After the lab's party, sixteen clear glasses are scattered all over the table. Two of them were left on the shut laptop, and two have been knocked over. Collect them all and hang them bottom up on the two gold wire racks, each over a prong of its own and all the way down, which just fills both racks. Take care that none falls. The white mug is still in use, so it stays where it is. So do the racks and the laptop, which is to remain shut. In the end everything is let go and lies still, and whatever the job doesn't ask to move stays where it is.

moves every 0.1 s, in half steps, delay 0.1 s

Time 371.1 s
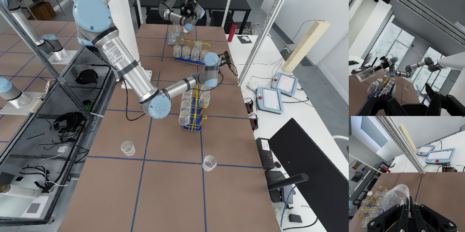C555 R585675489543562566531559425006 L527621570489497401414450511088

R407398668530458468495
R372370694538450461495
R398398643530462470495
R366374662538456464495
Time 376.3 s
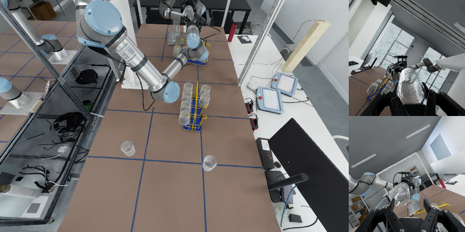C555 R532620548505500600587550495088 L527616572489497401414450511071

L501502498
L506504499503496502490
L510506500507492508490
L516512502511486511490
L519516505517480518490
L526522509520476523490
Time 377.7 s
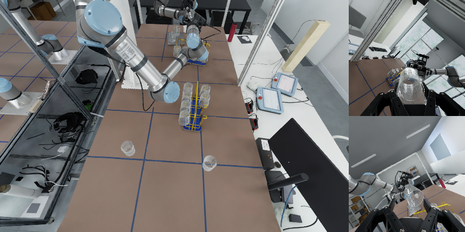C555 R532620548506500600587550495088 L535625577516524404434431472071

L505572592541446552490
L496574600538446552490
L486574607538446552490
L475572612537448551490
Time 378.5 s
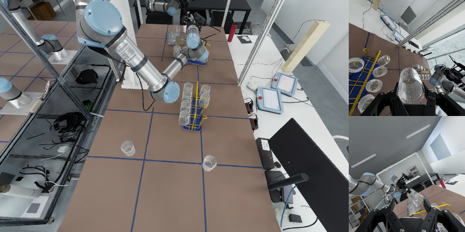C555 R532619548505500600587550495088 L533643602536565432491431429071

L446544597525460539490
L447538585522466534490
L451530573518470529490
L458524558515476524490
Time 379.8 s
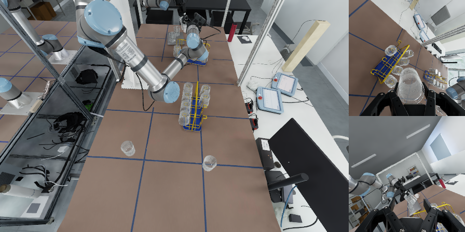C555 R532620548505500600587550495088 L523651621532583454526445421071

L516580542520470530490
L515606557526460538490
L510626573533452546490
L499638587539446550490
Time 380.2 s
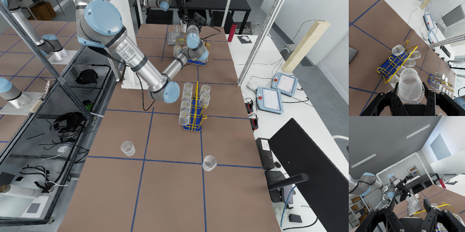C555 R532620548505500600587550495088 L524657624529588461538452421071

L485638595544444551490
L474630596544444551490
L465614592543450546490
L462592579538458539490
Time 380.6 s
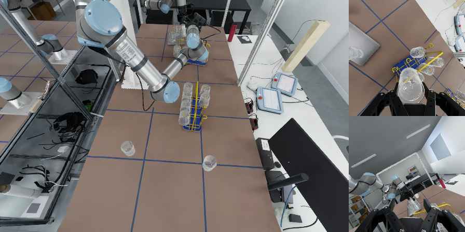C555 R532620548505500600587550495088 L523675636514598484566479428071

L468566561530468530490
L477542540520480520490
L486524522511488511490
L493514510505494506490
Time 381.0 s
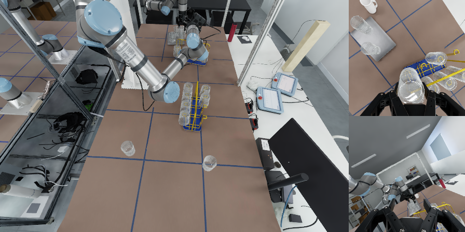C555 R532620548505500600587550495088 L519684644502600498577498436071

L498508503
L500504500
hold
hold
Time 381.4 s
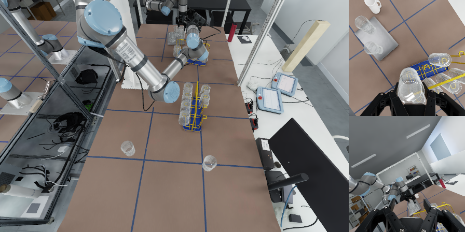C555 R532620548505500600587550495088 L519685645500600500578500438071

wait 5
L499512502
L499524504
L499536504
L500542507
L500546507
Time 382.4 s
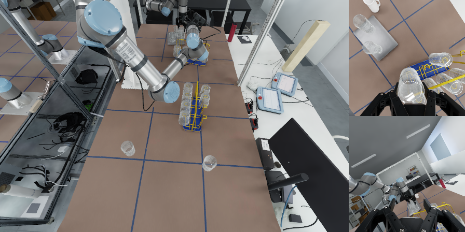C555 R532620548505500600587550495088 L519687645500600500578500438071

L501548506
L499548504
L499550504
L499550504
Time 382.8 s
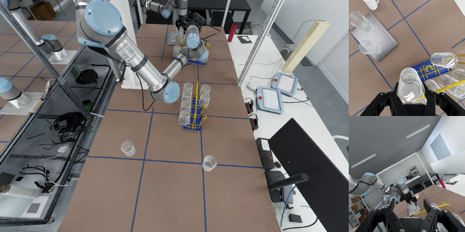C555 R532620548505500600587550495088 L519693645500600500578500438071

L500550503
L500552503
L499542502
L499542502
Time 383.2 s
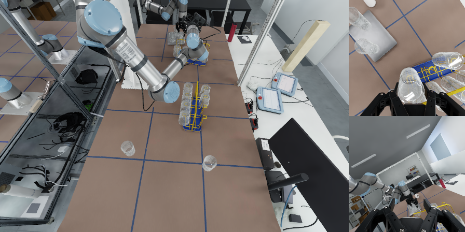C555 R532620548505500600587550495088 L519699645500600500578500438071

L498542503
L498546503
L499548504
L500550503
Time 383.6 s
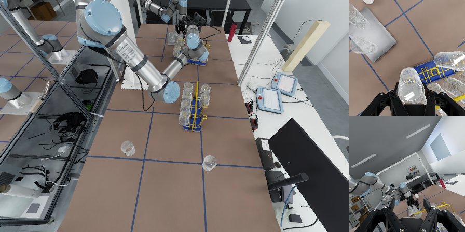C555 R532620548505500600587550495088 L519703645500600500578500438071

L500550503
L500550503
L500542503
L499532504
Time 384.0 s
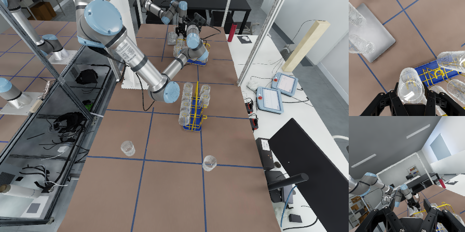C555 R532620548505500600587550495088 L519710645500600500578500438071

L498522503
L498514503
L498510503
L500506503501500498514
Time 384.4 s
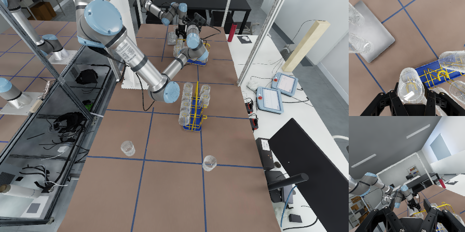C555 R532620548505500600587550495088 L519713645500600500578500438071

L500506503501500498509
L500492503500500500509
L500478503500500500509
L499466504500500500509
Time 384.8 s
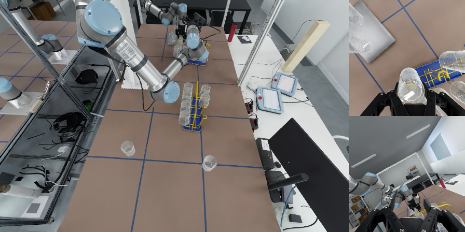C555 R532620548505500600587550495088 L519713645500600500578500438076

L500456503
L499452502
L500450500
L500460500
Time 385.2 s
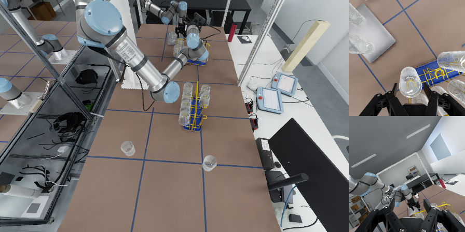C555 R532620548505500600587550495088 L519709646500600500578500438079

L500460500
L502458501
L502454501
L502452501
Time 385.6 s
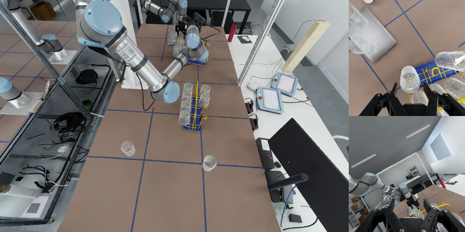C555 R532620548505500600587550495088 L519704646500600500578500438079

L500450500
L500448500
L500460500
L500472500
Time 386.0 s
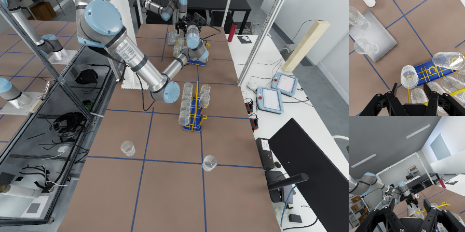C555 R532620548505500600587550495088 L519699646500600500578500438079

L500482500
L500490500
L502494501
hold
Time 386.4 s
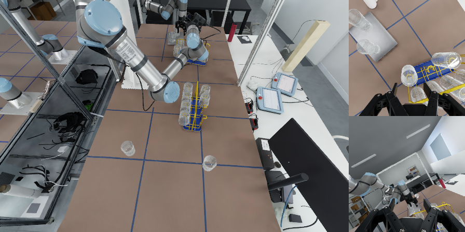C555 R532620548505500600587550495088 L519696646500600500578500438079

hold
hold
L501504506
L501510518500508500500
L504522538500516500500
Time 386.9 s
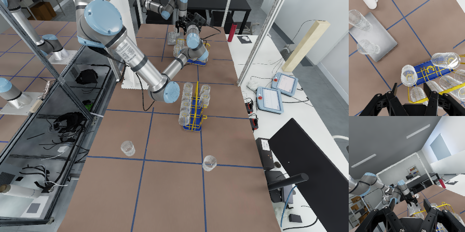C555 R532620548505500600587550495088 L519696646500600500578500438079

L503536565499526502500
L501548594499538502500
L498558622499548502500
L490566648497556500500
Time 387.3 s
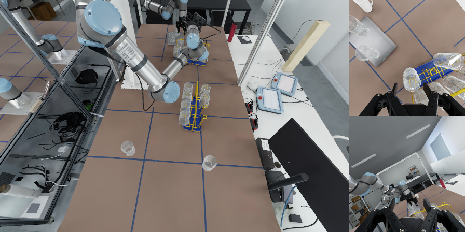C555 R532620548505500600587550495088 L519699652500600499572500430079

L481572669497562500500
L468574687497568500500
L452574697496570499500
L437570704496572499500
